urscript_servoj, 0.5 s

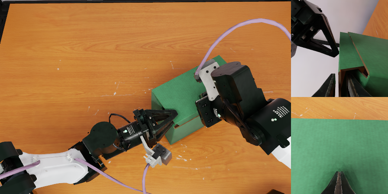R joints 33 68 62 -47 3 4, 269 -136 202, 53 29 -79, 48 -88 0, 0. L joints -54 92 27 66 11 79, 228 -61 185, 43 -90 2, -17 -10 -98, 14. Camera -7 -6 850, 40 2 -92, 0 -100 -2
servoj([0.5783, 1.1843, 1.0766, -0.8134, 0.0512, 0.0629]) # right
rq_move(255) # right
servoj([-0.9376, 1.6073, 0.4768, 1.1592, 0.1855, 1.3704]) # left
rq_move(216) # left

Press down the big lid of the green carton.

servoj([0.5763, 1.1765, 1.0475, -0.8303, 0.0441, 0.0634]) # right
servoj([-0.9145, 1.5159, 0.3883, 1.1522, 0.1826, 1.3687]) # left
rq_move(236) # left
